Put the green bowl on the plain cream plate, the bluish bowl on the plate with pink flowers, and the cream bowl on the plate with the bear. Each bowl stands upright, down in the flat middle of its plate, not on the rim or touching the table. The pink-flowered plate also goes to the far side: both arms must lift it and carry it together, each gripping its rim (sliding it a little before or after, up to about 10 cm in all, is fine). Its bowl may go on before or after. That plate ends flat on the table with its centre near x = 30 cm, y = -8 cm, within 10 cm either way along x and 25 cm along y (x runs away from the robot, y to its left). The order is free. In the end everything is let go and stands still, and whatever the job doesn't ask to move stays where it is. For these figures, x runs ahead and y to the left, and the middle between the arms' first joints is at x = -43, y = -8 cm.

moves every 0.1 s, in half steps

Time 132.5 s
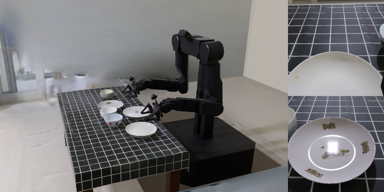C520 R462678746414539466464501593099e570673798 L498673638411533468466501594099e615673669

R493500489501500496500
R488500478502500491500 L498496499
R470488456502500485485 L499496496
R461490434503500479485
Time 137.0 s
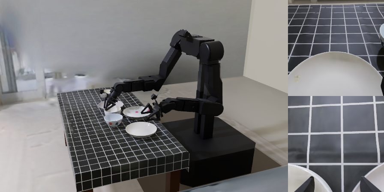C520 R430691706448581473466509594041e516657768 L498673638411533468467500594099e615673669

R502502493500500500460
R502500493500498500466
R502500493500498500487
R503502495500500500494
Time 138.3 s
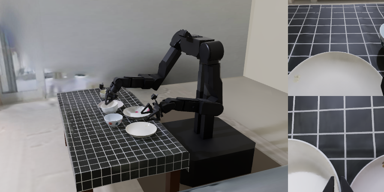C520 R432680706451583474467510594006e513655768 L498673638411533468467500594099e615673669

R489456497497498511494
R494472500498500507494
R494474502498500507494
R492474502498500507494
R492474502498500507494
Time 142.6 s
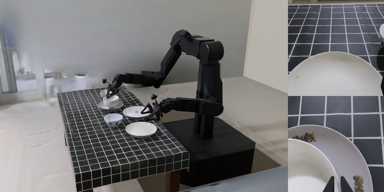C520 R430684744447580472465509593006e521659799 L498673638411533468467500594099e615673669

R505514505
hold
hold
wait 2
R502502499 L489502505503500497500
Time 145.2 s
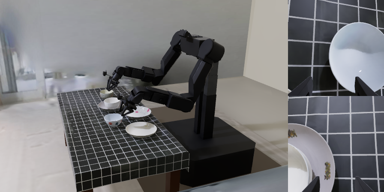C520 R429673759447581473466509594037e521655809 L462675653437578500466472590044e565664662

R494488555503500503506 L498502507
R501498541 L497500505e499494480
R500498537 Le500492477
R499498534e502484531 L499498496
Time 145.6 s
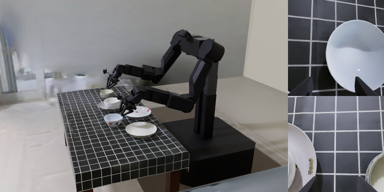C520 R429671767447580473465509593041e522653815 L462676654438578501468473591044e565664660

R499500527e500484529
R500502525
R503508512
R505510511
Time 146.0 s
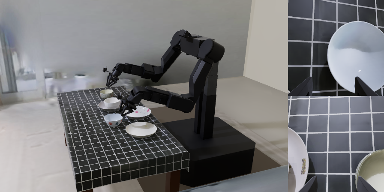C520 R428670771446580473466509594041e522651819 L462676654438578500467473591044e565663660

R503510518 Le499494482
R502510522 Le501494481
R502510516 L500498494
R503510512 L501496496
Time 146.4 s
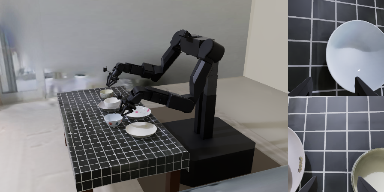C520 R428670773446580473465508593041e522650820 L462676654438578501468474591044e566663658

R502510508
R503510505
R502508506
R501504504
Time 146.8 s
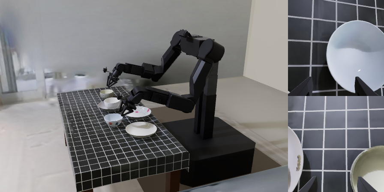C520 R428671774447581473465508593041e522650820 L462676654438578501467473591044e566663658

hold
hold
hold
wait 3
L489508497
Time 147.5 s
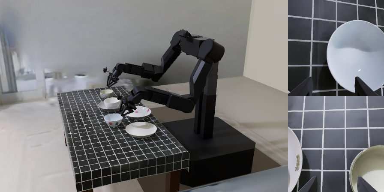C520 R428671774447581474465508594041e522650821 L461676654437578501467473591044e565662657

L480516495
L466534489
L456552489
L463560493504500493500
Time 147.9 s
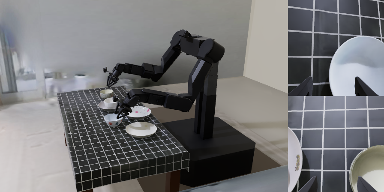C520 R428671774447581474465508594041e522650821 L454680651436577500468474591044e561660656

L475558500504500493500
L486552508503500495500
L490548515505500495500
L493534519
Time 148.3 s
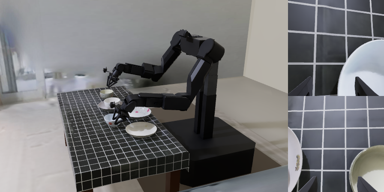C520 R428671774447581474465508594041e522650821 L451688649438578499467474591044e559658656

L494522516
L495510514502500499460
L496506516504500499460
L496504516504502501470e498498501
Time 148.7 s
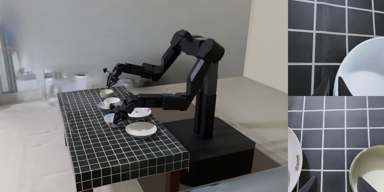C520 R428671774447581474465508594041e522650821 L451690650438578500467473591007e558658656

L497504513502500501491e498498499
L500506508
L501504504
L501504504
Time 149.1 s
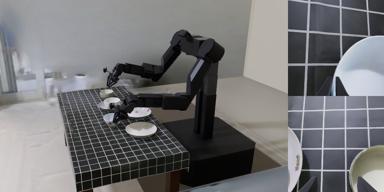C520 R428671774447581474465508594041e522650821 L450690652437578501467473591004e558658656

L501492504
L502480501
L501450502
L495422503
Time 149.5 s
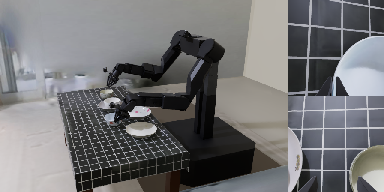C520 R428671774447581474465508594041e522650821 L452687652441581502466473590004e557658656

L488412501498502507496
L485414498498502509496
L488442495498500507496
L492468494498500507496
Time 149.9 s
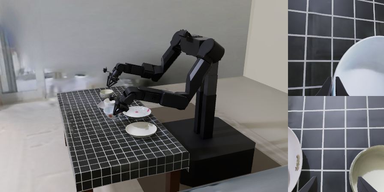C520 R428671774447581474465508594041e522650821 L451677653440580502467472590004e556656655

L497486495
L497488497
L497488497
L497488497
L497490497
L498494499
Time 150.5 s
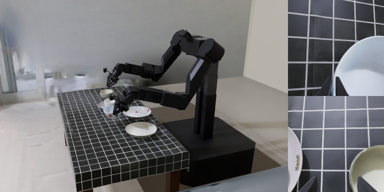C520 R428671774447581474465508594041e522650821 L451676652439579501467473590004e556656655

L498494501
L498496501
L498496501
hold
hold
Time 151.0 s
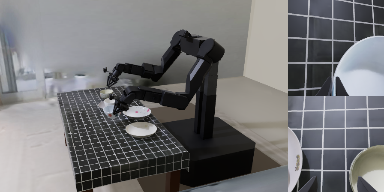C520 R428671774447581474465508594041e522650821 L451675652438579501467473590004e556656654

hold
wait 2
L508496508
L517492518500502500496
L537486536498506501496
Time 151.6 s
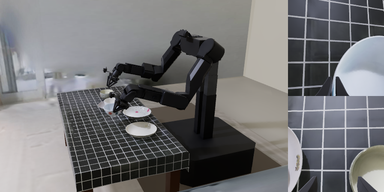C520 R428671774447581474465508594041e522650821 L452672654438578502468472591004e557657655

L552490548498506499496
L550498547
L546492548500506500496
L549486551501508502496e533520506
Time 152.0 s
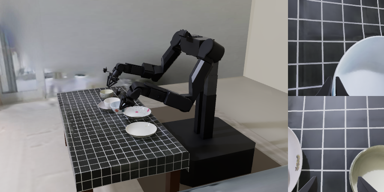C520 R428671774447581474465508594041e522650821 L461670662439579504471473592004e563661657

L550482555501508502496e534518501
L554498556500508500496
L557514551498506501496
L557522549500506500496
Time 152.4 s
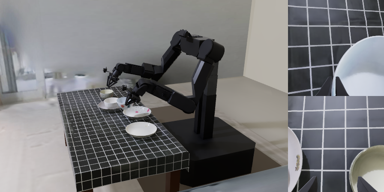C520 R428671774447581474465508594041e522650821 L470668671438578506476473593004e569664658

L553532552502508499496
L551536550500506500496e548520510
L551538550499506498496e548518508
L549542545499508496496
